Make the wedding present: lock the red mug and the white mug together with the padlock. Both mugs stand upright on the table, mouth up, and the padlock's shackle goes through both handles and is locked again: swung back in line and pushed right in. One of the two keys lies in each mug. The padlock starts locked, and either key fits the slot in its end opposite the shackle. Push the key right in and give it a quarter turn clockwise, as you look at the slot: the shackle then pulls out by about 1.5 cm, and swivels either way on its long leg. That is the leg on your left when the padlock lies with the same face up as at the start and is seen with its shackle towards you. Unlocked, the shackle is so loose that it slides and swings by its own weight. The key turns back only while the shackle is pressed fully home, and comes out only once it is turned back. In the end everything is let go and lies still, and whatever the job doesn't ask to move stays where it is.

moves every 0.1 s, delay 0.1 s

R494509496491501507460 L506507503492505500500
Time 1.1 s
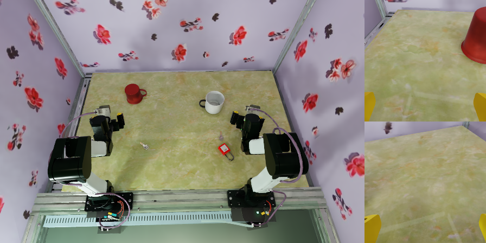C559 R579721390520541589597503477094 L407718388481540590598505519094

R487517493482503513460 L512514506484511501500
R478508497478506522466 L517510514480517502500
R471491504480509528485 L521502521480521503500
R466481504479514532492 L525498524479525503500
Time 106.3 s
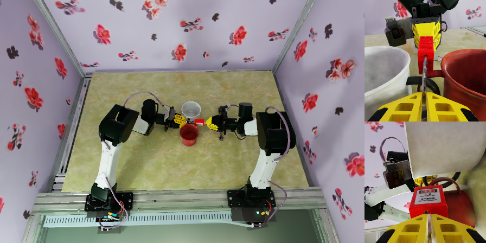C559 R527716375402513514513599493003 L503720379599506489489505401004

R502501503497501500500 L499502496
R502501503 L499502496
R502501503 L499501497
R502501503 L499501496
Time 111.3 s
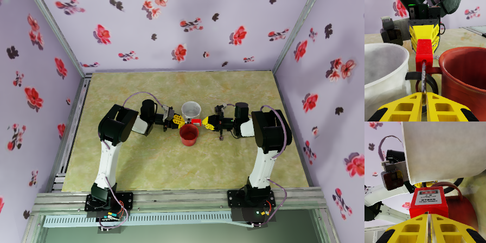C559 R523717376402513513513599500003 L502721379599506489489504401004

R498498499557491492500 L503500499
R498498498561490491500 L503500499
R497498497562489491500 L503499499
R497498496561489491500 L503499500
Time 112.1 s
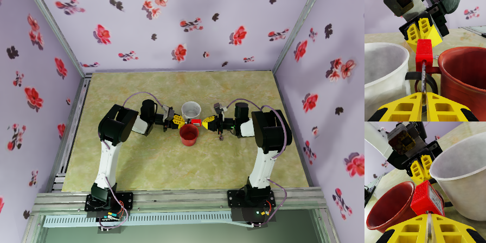C559 R523718376402513512516542589003 L502721378599506488488504401004

R498496496547491493500 L503499501
R498496496535492494500 L503499501
R498496497520495496500 L503499501
R498496497510496498500 L503499501
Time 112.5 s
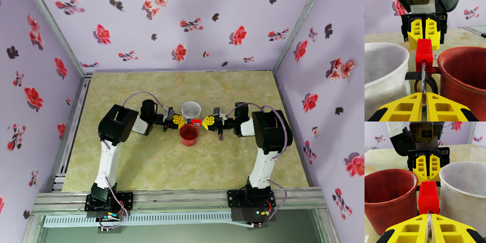C559 R523718376402514511510497599003 L502721378599506488488504401004

R498496497505497499500 L503499501
R498496497502498499500 L502499501
R497496497 L502499501
R498496497 L502499501
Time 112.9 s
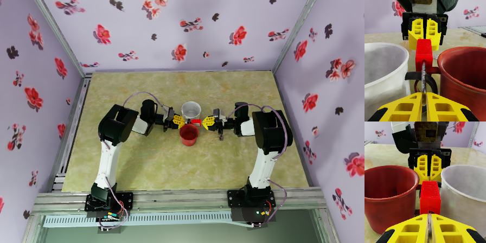C559 R523718376402514511509490599003 L502721378599506488488504401004

R498496497 L502499501
R498496497 L502499501
R498497498 L502499501
R498497499 L502499502
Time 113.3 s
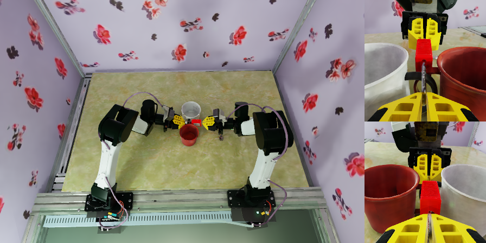C559 R523718376402516511509490599003 L502721378599506488488504401004

R498497499 L502499502
R498498499 L502499502
R498498499 L502499502
R498498499 L502499502
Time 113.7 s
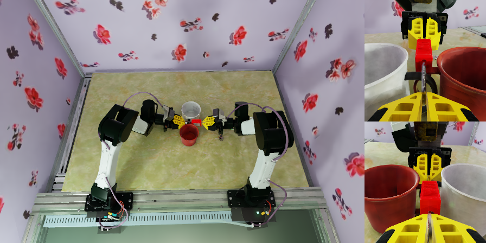C559 R523718376402516511509491599003 L502721378599506488488504401004

R498498499 L502499502
R498498499 L502499502
R498498499 L502499502
R498498499 L502499502
R498498499 L502499502
R501500498498499501500 L502499502
R504501497495499501500 L502499502
R507501496495499501500 L502499502
R510500495495499501500 L502499502
R513499495497500501500 L502499502
R515499495 L501499502
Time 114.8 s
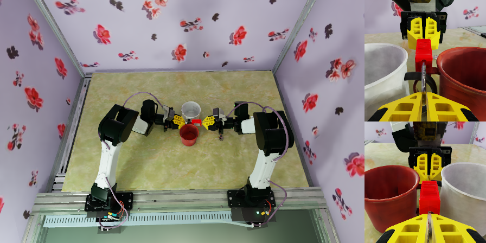C559 R524718376402517510509494599003 L503721378599506488487504401004

R513499495 L500499503
R514498497500499502500 L499499504
R516497498502500503500 L497499505
R516496499502500503500 L497499506
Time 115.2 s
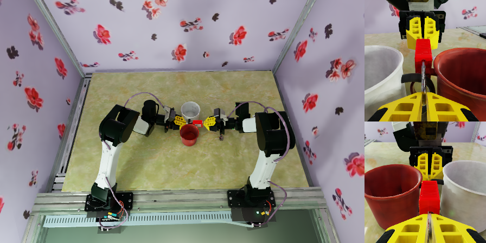C559 R525717375402518509508495600003 L504721377599506487487504401004

R515496499502501503500 L496499506
R514496499501501503500 L495499506
R513496499501501503500 L495499506
R513496500500501503500 L495499506
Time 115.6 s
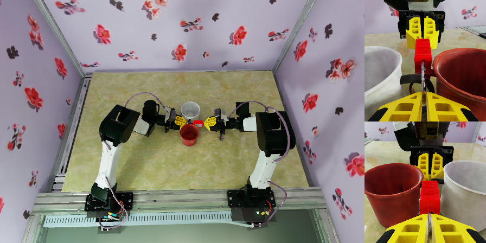C559 R525717375402518508507493600003 L504721377599506487486504401004

R513496500500501503500 L495499506
R512496499500501503500 L495499506
R510497499500501503500 L496499504
R505498499 L495500503
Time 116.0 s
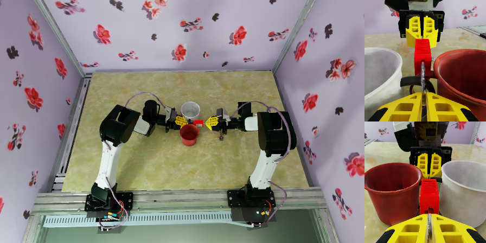C559 R528717375402516509508492599003 L504721377599506487487504401004

R498500497
R494503496
R493504495497498500500 L502500504501497500497
R494505495497499500500 L502500505502496501497
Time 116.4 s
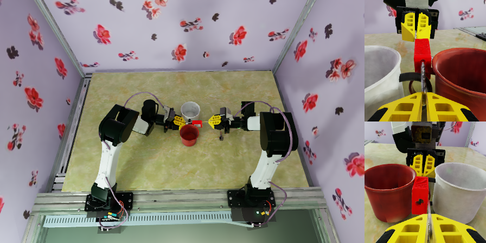C559 R530715376402515512510490599003 L503721376599506484484503401004

R495504495497499500500 L501500506502496501497
R496505495496499500500 L501500506501496501497
R497506495495499500500 L501499506502496500497
R498506495495500500500 L501498505502496500497
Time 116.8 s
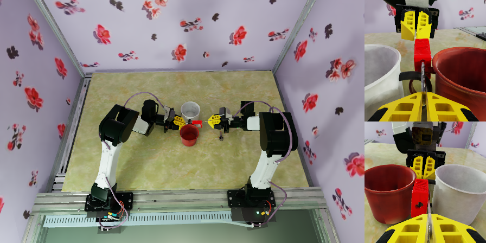C559 R530715376402515511509488599003 L503721376599506485484502401004

R498506495495500500500 L501498505502497500497
R498505495496499500500 L501498505502497500497
R498505495497499500500 L501497505502497500497
R499505495 L501497505502497500497
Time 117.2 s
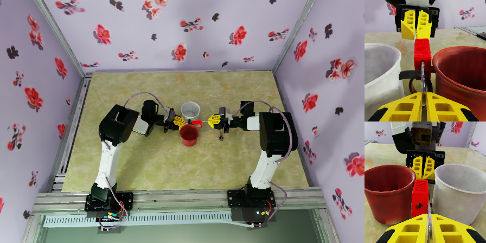C559 R530715376402515511510490599003 L503721376599506485485502401004

R502505492495499500500 L501497505501497500497
R505506490492499500500 L501497505501497500497
R510504489492500501500 L500503503496497502497
R513501491492500501500 L499509502490498504497
R518498494497500501500 L499507501491498511497
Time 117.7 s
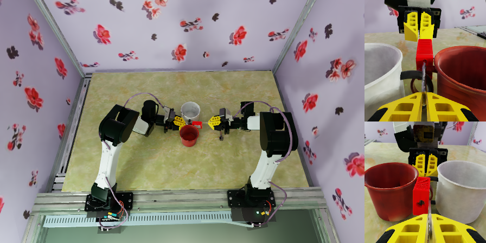C559 R530716374402516510509493599003 L503721376599506486486503401004

R522493501503500501500 L498506499492498517497
R521492507506501501500 L498505497493499522497
R516497504503501501500 L497505496495501524497
R509500500 L495505492496503524497
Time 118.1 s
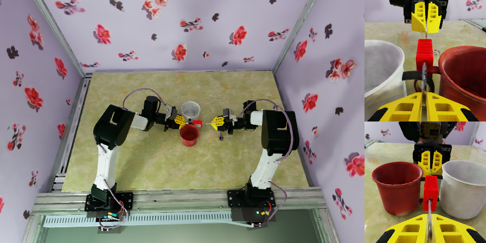C559 R534715373402516508507492599003 L503720378598518489488500401004

R507499503 L493505487496504524497
R508498507 L492503486497505523497
R508498508 L493500486498505521497
R507498507 L495498486498506519497
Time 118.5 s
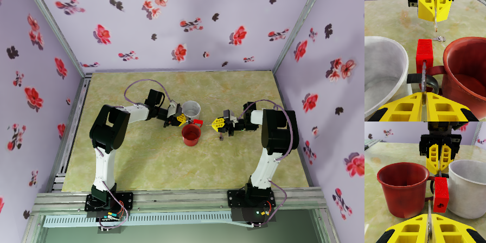C559 R534715372402516508506492599003 L503719380592539489488502401004

R505499504 L496496486498505517497
R502500502 L496496486497505513497
L498494486497504511497
L499492487496504509497
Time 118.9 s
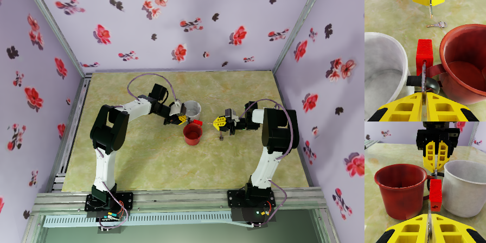C559 R536715373402515509508492599003 L503719380583554490485505401004

L500490488496504509497
L500489488496504506497
L500489488495504502497
L501489487494504498497
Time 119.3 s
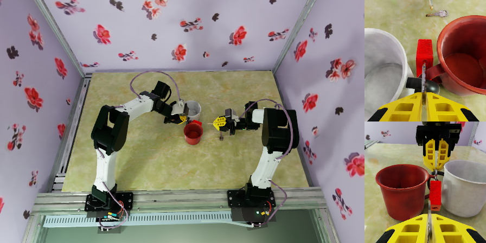C559 R536715373402515509508492599003 L503718380576564491484506401004

L502489487494504497497
L502489487494504496497
L502490487494504496497
L503490488494504496497
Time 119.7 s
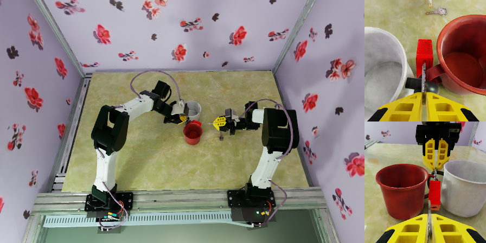C559 R536715373402515509508492599003 L502718380575565491484505401004

L503490489494503496497
L504490491495503495497
L505491494496502495497
L505492495497502495497
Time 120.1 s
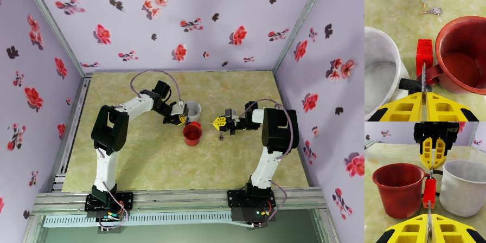C559 R536715373402515509508492599003 L502718378575566488482502402004

L505492497498502495497
L504494499499501496497
L504495500500501497497
L502497501
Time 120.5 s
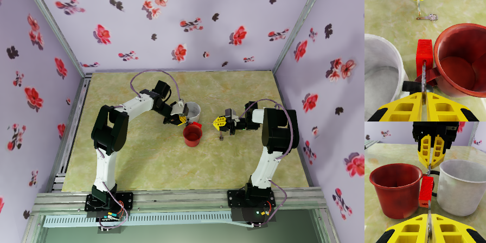C559 R536715373402515509508492599003 L503717377576563485481500402004

L502499501
hold
hold
hold
L501500501501500500514
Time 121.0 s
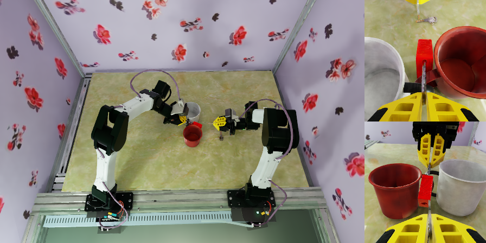C559 R536715373402515509508492599003 L503716377577562485481500402004

L500500501501500500508
hold
L499503502
L498504503
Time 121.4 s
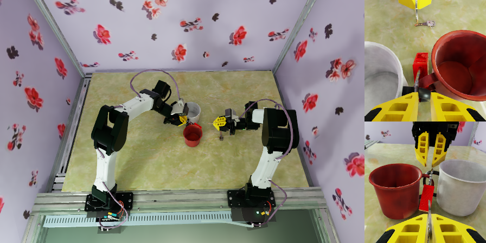C559 R536715373402515509508492599003 L503715376578560484480499402012

L498504503
L498504502
L498504502
L498503502
L495501501500499502500
L492498500
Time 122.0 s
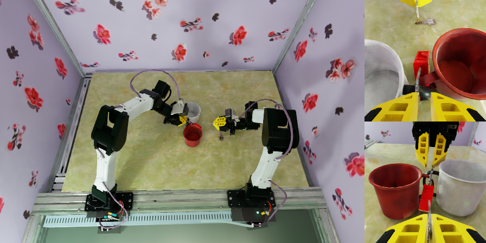C559 R536715374402515509508492599003 L503716377577561484480500402011

L486492500
L480487501
L473479504
L467471508500499500500
